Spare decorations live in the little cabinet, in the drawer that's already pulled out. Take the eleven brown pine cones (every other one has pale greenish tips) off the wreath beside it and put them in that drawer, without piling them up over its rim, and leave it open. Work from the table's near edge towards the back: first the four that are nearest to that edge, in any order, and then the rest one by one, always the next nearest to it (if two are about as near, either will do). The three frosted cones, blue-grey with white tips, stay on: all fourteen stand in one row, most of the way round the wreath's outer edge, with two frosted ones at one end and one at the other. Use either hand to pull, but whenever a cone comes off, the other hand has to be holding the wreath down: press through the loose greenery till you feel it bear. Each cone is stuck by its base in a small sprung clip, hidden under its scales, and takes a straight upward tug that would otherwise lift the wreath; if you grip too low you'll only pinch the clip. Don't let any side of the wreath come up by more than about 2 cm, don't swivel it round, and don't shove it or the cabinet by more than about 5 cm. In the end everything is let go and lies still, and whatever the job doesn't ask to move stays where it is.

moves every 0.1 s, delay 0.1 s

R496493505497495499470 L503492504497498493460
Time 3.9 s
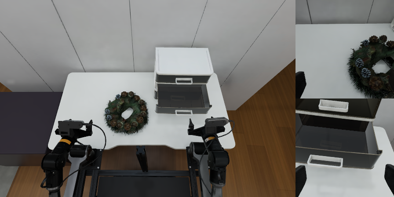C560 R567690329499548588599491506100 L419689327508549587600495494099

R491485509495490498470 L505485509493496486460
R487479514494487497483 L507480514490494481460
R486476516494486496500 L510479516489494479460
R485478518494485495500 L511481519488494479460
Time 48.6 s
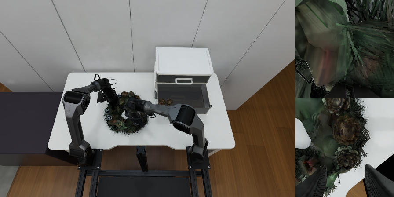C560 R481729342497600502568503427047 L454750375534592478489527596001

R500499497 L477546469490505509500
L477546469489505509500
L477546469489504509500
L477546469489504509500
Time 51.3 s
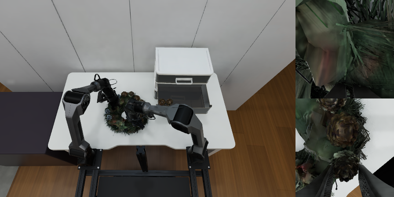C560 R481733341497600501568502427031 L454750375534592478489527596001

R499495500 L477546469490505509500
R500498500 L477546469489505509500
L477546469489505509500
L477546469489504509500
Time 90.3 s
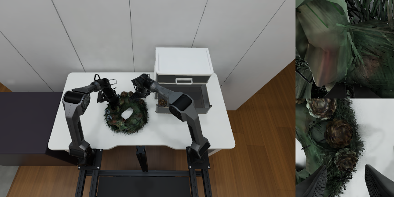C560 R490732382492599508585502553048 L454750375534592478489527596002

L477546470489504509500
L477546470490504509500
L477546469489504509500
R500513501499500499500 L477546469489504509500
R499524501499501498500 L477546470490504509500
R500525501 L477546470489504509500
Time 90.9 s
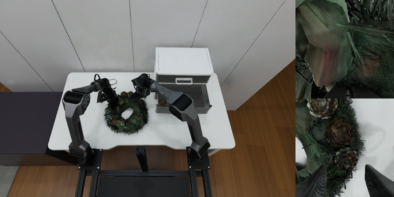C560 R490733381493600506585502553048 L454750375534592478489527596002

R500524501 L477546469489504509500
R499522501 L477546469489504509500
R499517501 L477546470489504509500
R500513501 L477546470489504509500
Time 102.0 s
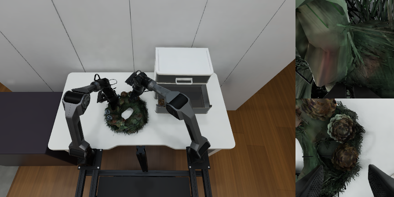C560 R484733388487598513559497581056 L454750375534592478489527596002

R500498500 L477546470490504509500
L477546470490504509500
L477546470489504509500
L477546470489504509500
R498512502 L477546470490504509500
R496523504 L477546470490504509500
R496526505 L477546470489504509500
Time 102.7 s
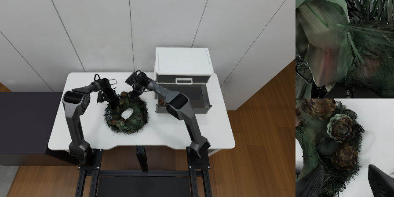C560 R484734389487598513559497580056 L454750375534592478489527596002

R497528504 L477546470489504509500
R498526503 L477546470490504509500
R499519502 L477546470490504509500
R499514502 L477546470489504509500
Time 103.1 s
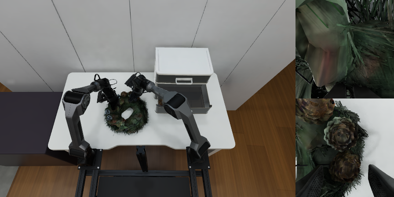C560 R483740390487598513559497581056 L454750375534592478489527596002

R500509501499501500460 L477546470489504509500
R500507501499501500460 L477546470489504509500
R500506501500500500460 L477546470490504509500
R500505501500500500465 L477546470489504509500
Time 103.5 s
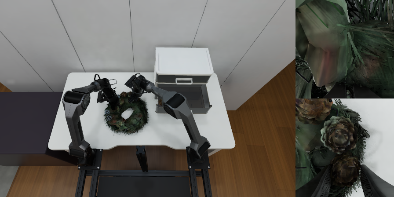C560 R483741389487598513559497580036 L454750375534592478489527596002

R500505501500500500465 L477546470489504509500
R500505501500500500465 L477546470490504509500
R501491501 L477546470490504509500
R501477500 L477546470489504509500
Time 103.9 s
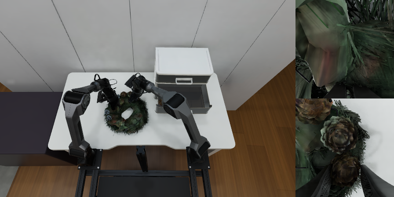C560 R482741390487598513559497580036 L454750375534592478489527596002

R501478500 L477546470489504509500
R500480500 L477546470490504509500
R500484500 L477546470490504509500
R499484501 L477546470489504509500
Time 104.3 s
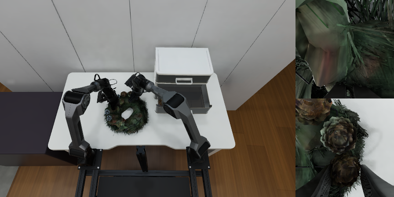C560 R483740390488599512559497580036 L454750375534592478489527596002

R499484501 L477546470489504509500
R499484501 L477546470490504509500
R499485501 L477546470490504509500
R499486501 L477546470489504509500
R499488501 L477546470489504509500
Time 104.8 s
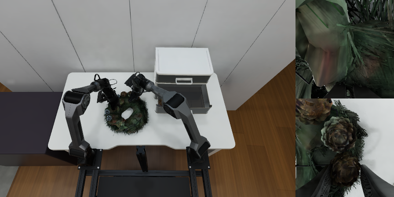C560 R483736390488598513560497580036 L454750375534592478489527596002

L477546470489504509500
R501511498 L477546470490504509500
R502513497497500498490 L477546470490504509500
R502512497498500498490 L477546470489504509500
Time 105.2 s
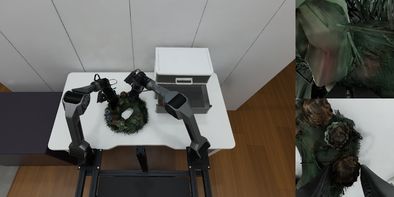C560 R482734390486598514560497580036 L454750375534592478489527596002

R501508498 L477546470489504509500
R501505499 L477546470490504509500
R501502499 L477546470490504509500
R500501499 L477546470489504509500
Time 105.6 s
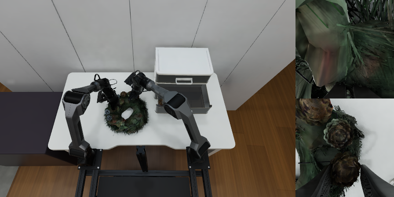C560 R483736390487598513560497580036 L454750375534592478489527596002

L477546470489504509500
L477546470490504509500
L477546470489504509500
R506484496501502501490 L477546470489504509500
R512469492501503501490 L477546470490504509500
R523455484503506503490 L477546470490504509500
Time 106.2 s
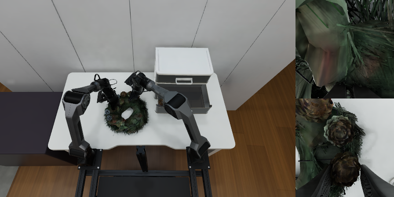C560 R484733389488598513560497580036 L454750375534592478489527596002

R532448479505508504490 L477546470489504509500
R537448476506510505490 L477546470489504509500
R537449478507510505490 L477546470489504509500
R542453482508511505490 L477546470490504509500
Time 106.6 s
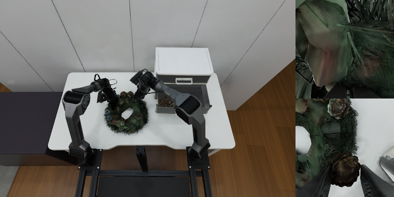C560 R495717379485597518567497574036 L454750375534592478489527596002

R548457484508511505490 L477546470490504509500
R549470491507514504490 L477546470489504509500
R547481497507516504490 L477546470489504509500
R541489501507516504490 L477546470490504509500
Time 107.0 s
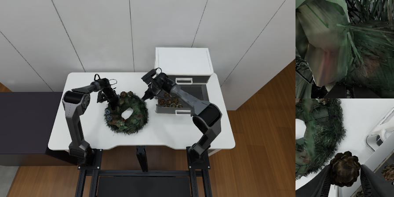C560 R510706374484595526577495564036 L454750375534592478489527596002

R541493504507515504490 L478546470490504509500
R542494505507515504490 L477546470489504509500
R544495506506515504490 L477546470489504509500
R544495506506515504490 L477546470490504509500
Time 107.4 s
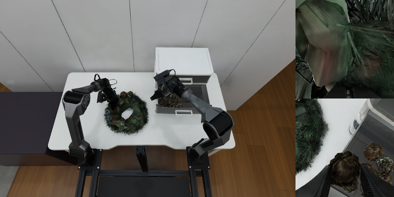C560 R524705374486593533587495549036 L454750375534592478489527596002

R545495505506515503490 L477546470490504509500
R544495505507515503490 L477546470489504509500
R545495505507515503490 L477546470489504509500
R545495505507515503490 L477546470490504509500
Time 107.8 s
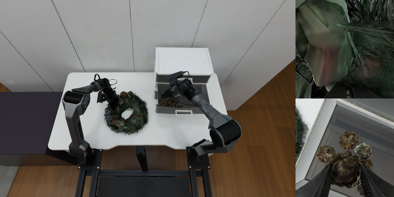C560 R538705375490591539594496533036 L454750375534592478489527596002

R544495505507514503490 L477546470490504509500
R543501504506514503490 L477546470489504509500
R541507504506514504490 L477546470489504509500
R540512503506513504490 L477546470490504509500
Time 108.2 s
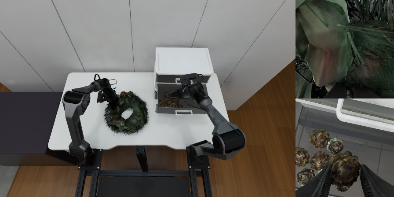C560 R554706375495589545599497516036 L454750375534592478489527596002

R525522503505508503490 L477546470490504509500
R512530504504503501490 L477546470489504509500
R503536504503500501490 L477546470489504509500
R501534505 L477546470490504509500
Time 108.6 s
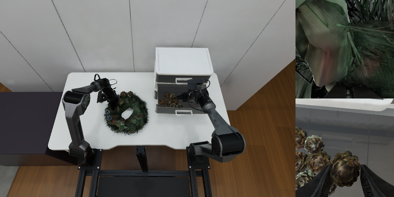C560 R560716375496588547600500509036 L454750375534592478489527596002

R501530505 L477546470490504509500
R501518505 L477546470489504509500
R501510505 L477546470489504509500
R501503505502500499514 L477546470489504509500
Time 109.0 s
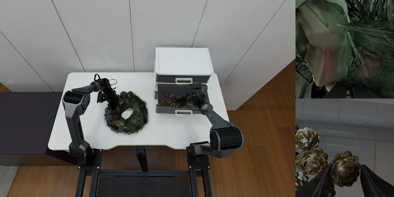C560 R560724375495588548600500509036 L454750375534592478489527596002

R501501504502501499512 L477546470490504509500
R501500503502500499511 L477546470490504509500
R501500503 L477546470489504509500
R500500502 L477546470489504509500
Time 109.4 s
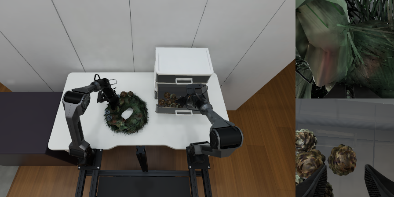C560 R560724375496587549600500508047 L454750375534592478489527596002

R500500503 L477546470490504509500
R500482496 L477546470490504509500
R500465490 L477546469489504509500
R484453489500496500500 L477546470489504509500
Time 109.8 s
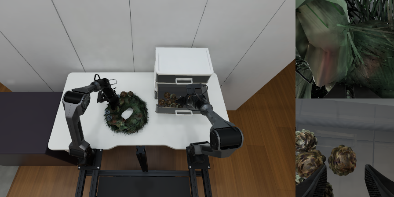C560 R561721374497587549600499509047 L454750375534592478489527596002

R466450492500493500500 L477546470490504509500
R456466497500491501510 L477546470490504509500
R456482501500491500510 L477546470489504509500
R458493505500492500506 L477546470489504509500
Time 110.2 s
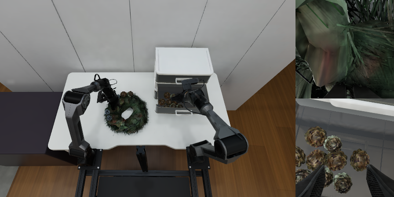C560 R548709373491586550598499520056 L454750375534592478489527596002

R458498507499492499500 L477546470490504509500
R458498508499492499500 L477546470490504509500
R459497508500491499500 L477546470489504509500
R458497509500491499500 L477546470489504509500
